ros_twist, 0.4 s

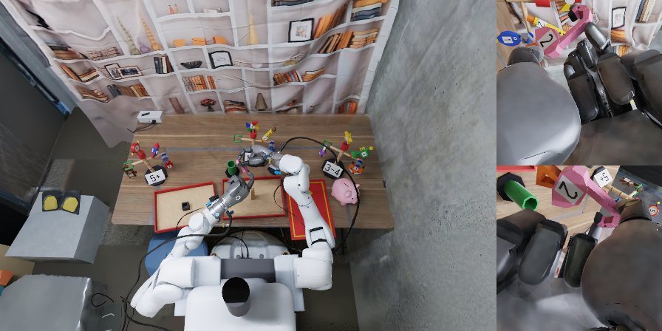R 492 28 328, -27 84 -47, -90 -4 44, 29, tips -37 -146 233, -36 -183 233, -9 -140 134, 11 -142 126, 27 -153 114. L 437 10 296, 96 -7 -27, 13 -73 67, 35, tips -41 147 228, -41 191 229, -13 148 138, 9 151 137, 24 157 120. Camera -110 -33 1416, 47 2 -88, 0 -100 -2

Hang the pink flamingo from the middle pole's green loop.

right_twist: {linear: {x: 0.000, y: 0.000, z: 0.000}, angular: {x: 0.00, y: 0.00, z: 0.00}}
right_gripper: {position: 0.000}
right_thumb: {thumb_x: 0.000, thumb_y: 0.000, thumb_z: 0.000}
right_index: {index_x: 0.000, index_y: 0.000, index_z: 0.000}
right_middle: {middle_x: 0.000, middle_y: 0.000, middle_z: 0.000}
right_ring: {ring_x: 0.000, ring_y: 0.000, ring_z: 0.000}
right_little: {little_x: 0.000, little_y: 0.000, little_z: 0.000}
left_twist: {linear: {x: 0.045, y: -0.003, z: -0.013}, angular: {x: 0.00, y: 0.00, z: 0.00}}
left_gripper: {position: 0.034}
left_thumb: {thumb_x: 0.000, thumb_y: 0.000, thumb_z: 0.000}
left_index: {index_x: 0.000, index_y: 0.000, index_z: 0.000}
left_middle: {middle_x: 0.000, middle_y: 0.000, middle_z: 0.000}
left_ring: {ring_x: 0.000, ring_y: 0.000, ring_z: 0.000}
left_little: {little_x: 0.000, little_y: 0.000, little_z: 0.000}
